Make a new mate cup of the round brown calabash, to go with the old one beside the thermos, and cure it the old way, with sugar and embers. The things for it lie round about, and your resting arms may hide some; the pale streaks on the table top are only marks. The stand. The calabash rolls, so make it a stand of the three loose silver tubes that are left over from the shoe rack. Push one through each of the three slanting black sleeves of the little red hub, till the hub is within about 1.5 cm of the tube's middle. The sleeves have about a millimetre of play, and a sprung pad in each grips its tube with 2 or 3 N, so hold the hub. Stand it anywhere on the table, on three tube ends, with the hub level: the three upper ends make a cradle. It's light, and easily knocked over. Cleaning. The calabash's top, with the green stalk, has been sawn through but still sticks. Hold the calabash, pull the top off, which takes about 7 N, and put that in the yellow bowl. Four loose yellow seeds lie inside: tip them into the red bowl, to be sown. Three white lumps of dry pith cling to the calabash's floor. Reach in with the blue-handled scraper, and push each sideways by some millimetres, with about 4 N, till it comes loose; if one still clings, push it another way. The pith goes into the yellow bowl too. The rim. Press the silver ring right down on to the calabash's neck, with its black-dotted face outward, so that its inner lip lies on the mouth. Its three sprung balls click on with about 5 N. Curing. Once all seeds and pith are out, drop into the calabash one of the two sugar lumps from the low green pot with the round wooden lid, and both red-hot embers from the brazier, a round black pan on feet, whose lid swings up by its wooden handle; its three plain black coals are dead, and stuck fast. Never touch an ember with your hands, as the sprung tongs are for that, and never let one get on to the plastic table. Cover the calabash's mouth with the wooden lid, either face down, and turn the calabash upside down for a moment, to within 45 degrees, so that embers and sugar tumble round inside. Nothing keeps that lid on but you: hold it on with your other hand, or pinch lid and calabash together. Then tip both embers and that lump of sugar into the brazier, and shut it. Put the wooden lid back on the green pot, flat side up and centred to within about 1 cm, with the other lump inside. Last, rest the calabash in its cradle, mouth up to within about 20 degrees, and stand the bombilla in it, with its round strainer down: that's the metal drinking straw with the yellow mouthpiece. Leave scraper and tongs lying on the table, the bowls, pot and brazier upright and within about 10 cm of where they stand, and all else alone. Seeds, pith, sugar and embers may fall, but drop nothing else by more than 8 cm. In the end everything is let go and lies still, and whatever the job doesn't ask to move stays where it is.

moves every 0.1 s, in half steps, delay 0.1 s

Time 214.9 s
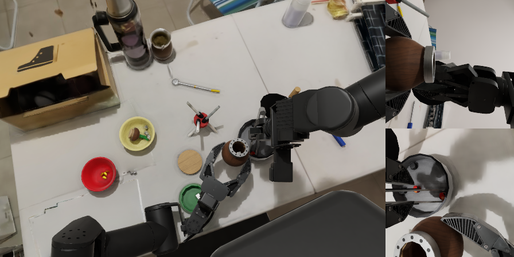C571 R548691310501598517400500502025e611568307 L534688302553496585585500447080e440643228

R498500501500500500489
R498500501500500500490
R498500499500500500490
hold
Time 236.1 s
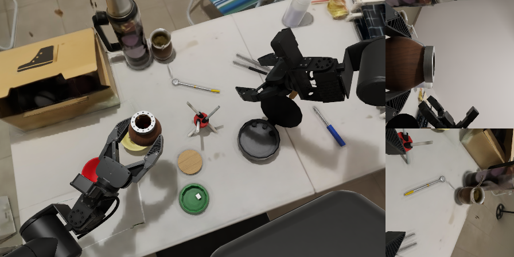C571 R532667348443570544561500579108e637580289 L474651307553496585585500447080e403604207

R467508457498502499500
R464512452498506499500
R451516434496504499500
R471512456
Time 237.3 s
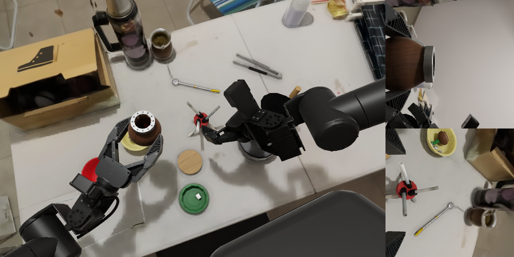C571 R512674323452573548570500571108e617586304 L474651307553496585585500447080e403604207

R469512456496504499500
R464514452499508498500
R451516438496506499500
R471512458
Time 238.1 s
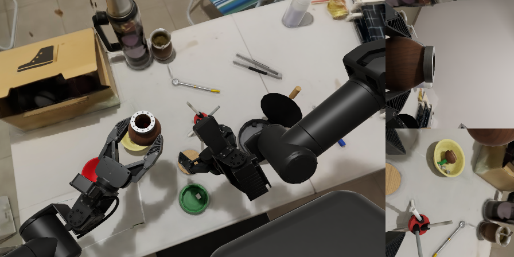C571 R499682305457576550576500565108e595600310 L474651307553496585585500447080e403604207

R482560476
R486564477
R496538486
R498532491499502498500
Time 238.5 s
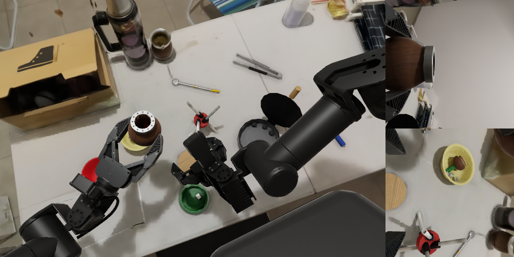C571 R495692300458576550577500564108e587609308 L474651307553496585585500447080e403604207

R497534497
R497536495
R501530496
R501524498
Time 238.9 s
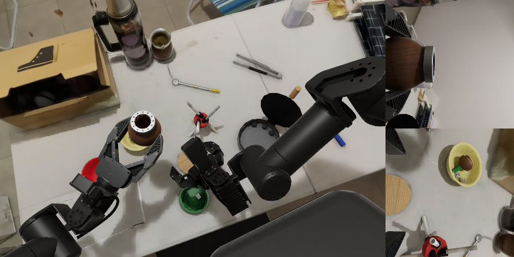C571 R494698299459576550577500564108e584613307 L474651307553496585585500447080e403604207

R501518498
R501516498500502500500
R501516498
R501516498
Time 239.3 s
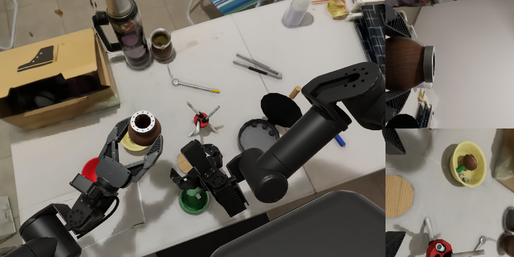C571 R494702298459577550578500563108e583615306 L474651307553496585585500447080e403604207

R500516500e488504499
R500510500e487500500
R501504502
R500498506
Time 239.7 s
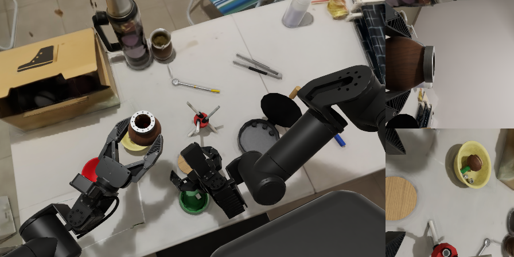C571 R494704297459577549578500563108e582616305 L474651307553496585585500447080e403604207

R503498505
R503498505
R501500504
R501498504
R501498504
R501498504
R501498504
R503498505
R501500502
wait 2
R506526502500502500492
R508550502500502500492
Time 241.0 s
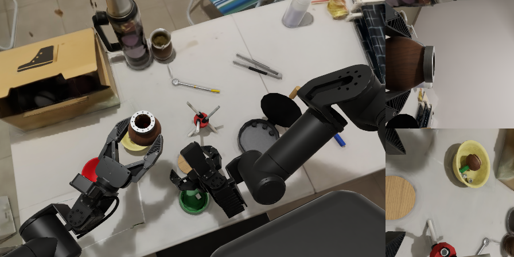C571 R494705298459576550578500563108e582616305 L474651307553496585585500447080e403604207

R511554499501502498493
R507542498
R501526496
R501518498
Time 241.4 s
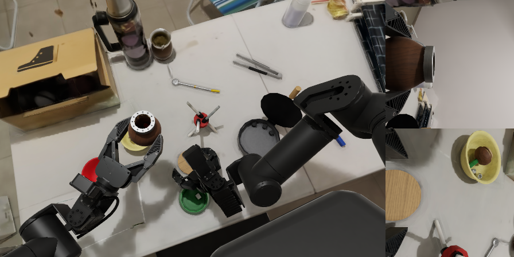C571 R495713299460576551579500562100e581620303 L474651307553496585585500447080e403604207

R501510498500498500460
R502504499500500500460
R502502499500500500460
R500502500500500500460
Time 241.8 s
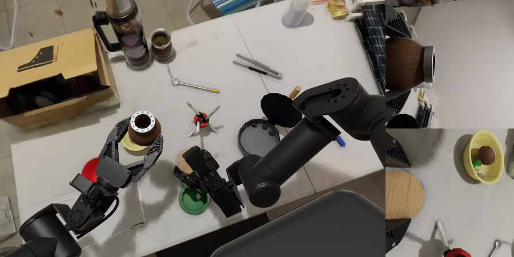C571 R495715298460576551578500562079e580621302 L474651307553496585585500447080e403604207

R500502500500500500460
R502502501500500500460
R502466501
R502432501
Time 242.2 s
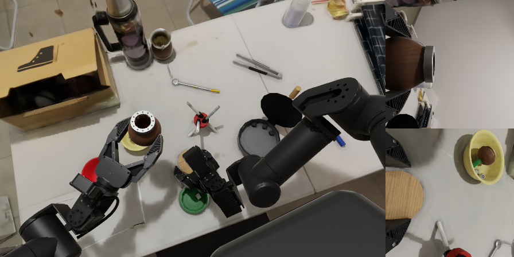C571 R495713298461577551578499562079e581620303 L474651307553496585585500447080e403604207

R495444503
R494476505
hold
hold
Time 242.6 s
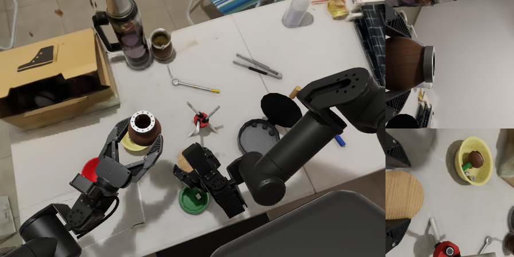C571 R495706298460576551578500562079e582615305 L474651307553496585585500447080e403604207

hold
R504452499504486499490
R506406500507470498490
R507384506511464499490
R508384509513466500490
R508400507513466500490
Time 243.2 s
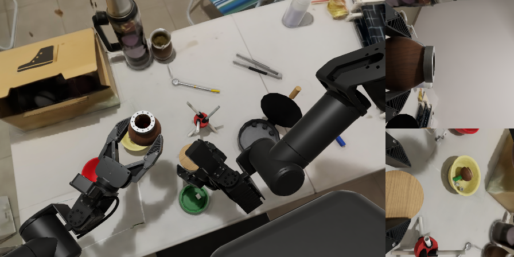C571 R496690297451575545564496577079e588602310 L474651307553496585585500447080e403604207

R508414507513464500490
R510434507513464498490
R510444507513464498490
R513452506513464500490
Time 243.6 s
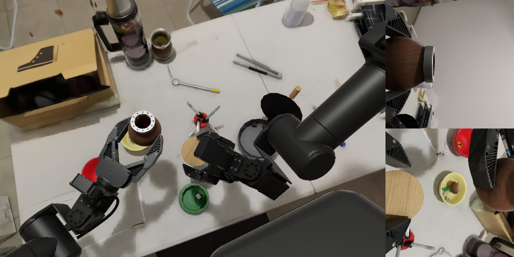C571 R498673296440572535538488592079e598582312 L474651307553496585585500447080e403604207

R512454508513466500490
R514456508511466497490
R510454507513464498490
R512454508513466500490
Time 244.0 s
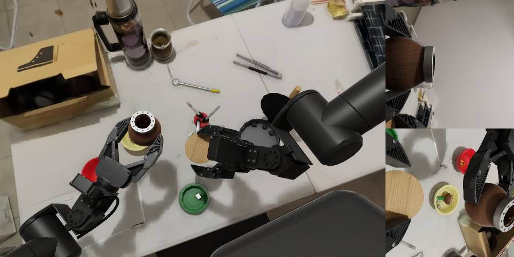C571 R500666296434571524515481597079e606571309 L474651307553496585585500447080e403604207

R513456506513466500490
R512456508513466498490
R510456507513466498490
R510454507513466500490
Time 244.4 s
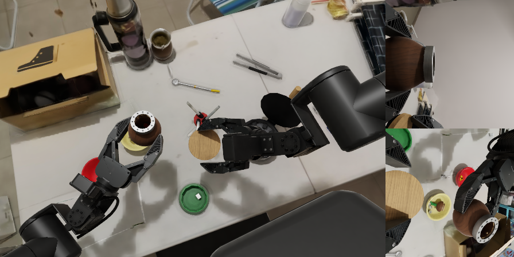C571 R503657295430571510485473595079e616562302 L474651307553496585585500447080e403604207

R513456506513466500490
R512456508513466500490
R511456505511466499490
R510456509511466499490
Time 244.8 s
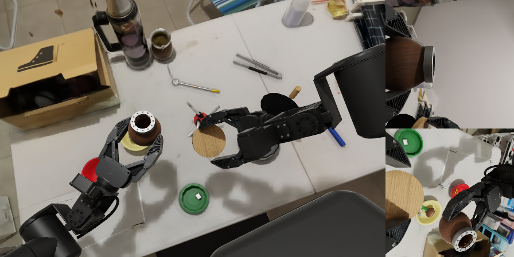C571 R505650294430571497463467587079e623558297 L474651307553496585585500447080e403604207

R510456509513466500490
R511458512513466500490
R510458509513466500490
R510458509513466500490
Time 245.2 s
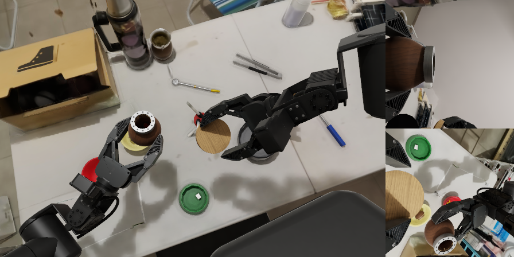C571 R508642294433573484441461571079e628556292 L474651307553496585585500447080e403604207

R510458507511466499490
R510458509511466499490
R510456509513464500490
R504474509509480498490
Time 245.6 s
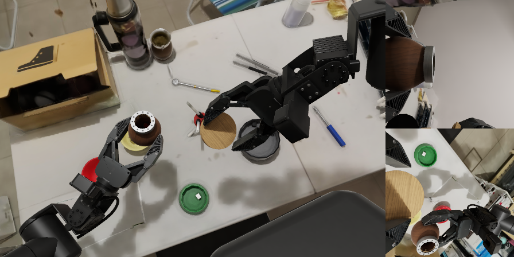C571 R511632294441575471423458547079e628554291 L474651307553496585585500447080e403604207

R497490510
hold
hold
L531496501509506505490
